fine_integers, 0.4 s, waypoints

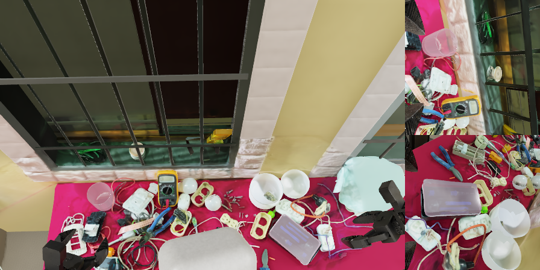R 273 -444 186, 11 58 -81, 67 -64 -37, 92. L 277 329 234, 80 -23 -56, -28 -96 0, 92. Camera 7 0 1334, 47 -1 -88, -2 -100 -1
27257,-44413,18619,-24074,-8810,-4328,9240,27660,32869,23360,26325,-3808,14040,9240

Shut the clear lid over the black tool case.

done
